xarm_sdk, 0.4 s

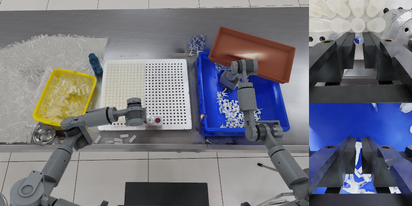R 678 -343 25, 21 -16 -97, -62 -78 0, 7. L 447 160 66, 11 3 -99, 2 -100 -3, 10. Camera 7 45 1271, 42 2 -91, 1 -100 -2
right.set_servo_cartesian([677.8, -343.1, 25.0, -179.8, -15.2, -38.4])
right.set_gripper_position(78)
left.set_servo_cartesian([446.9, 160.0, 65.7, -178.6, -6.3, 0.9])
left.set_gripper_position(117)

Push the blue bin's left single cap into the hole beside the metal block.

right.set_servo_cartesian([677.8, -343.1, 25.0, -179.9, -15.3, -38.5])
right.set_gripper_position(0)
left.set_servo_cartesian([446.9, 159.9, 65.8, -178.6, -6.3, 0.9])
left.set_gripper_position(119)
